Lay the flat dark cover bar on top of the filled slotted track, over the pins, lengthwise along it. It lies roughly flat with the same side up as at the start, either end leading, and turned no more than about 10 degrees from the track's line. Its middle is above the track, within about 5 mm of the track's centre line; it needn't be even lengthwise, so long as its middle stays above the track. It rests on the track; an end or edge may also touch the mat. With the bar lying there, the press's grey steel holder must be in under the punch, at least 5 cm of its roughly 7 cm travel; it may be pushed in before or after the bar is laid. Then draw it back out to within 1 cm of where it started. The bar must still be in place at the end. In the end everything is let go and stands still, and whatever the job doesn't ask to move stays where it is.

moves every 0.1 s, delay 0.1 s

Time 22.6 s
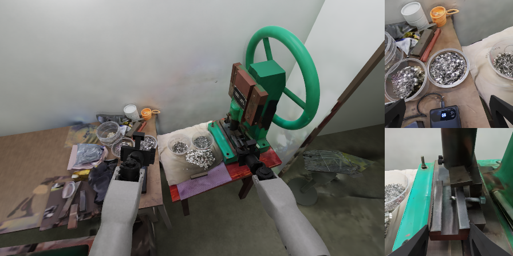C551 R558704381475533591597500526042e578652229 L440680363491558581598518498090e446654211 E500551

R501500500500500500492
R499500504
R498500508
R495502518
R492504525
R492504527
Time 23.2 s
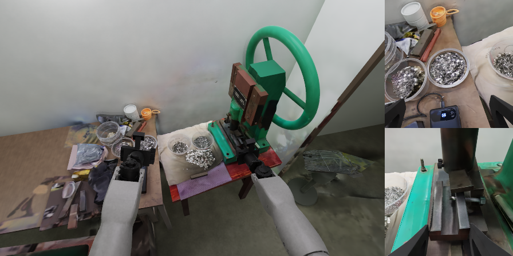C551 R557704385475532592597500526043e577651232 L440680363491558581598518498090e446654211 E500551

R492503525
R495500518
R497500512
R499500506
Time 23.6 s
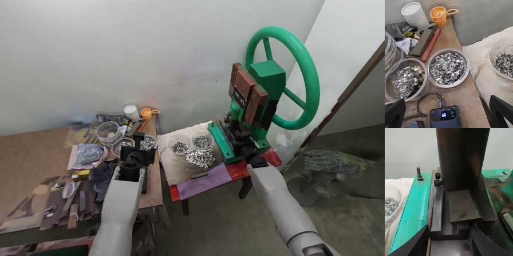C551 R554704394475533591597500526043e574649242 L440680363491558581598518498090e446654211 E500551

R499500502
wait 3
R501500498
R502500495
R505501486
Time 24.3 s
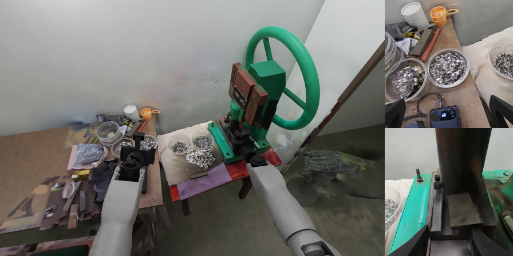C551 R554704395475533591597500526043e574648243 L440680363491558581598518498090e446654211 E500551

R507501479
R507502475
R507502474
R506502477
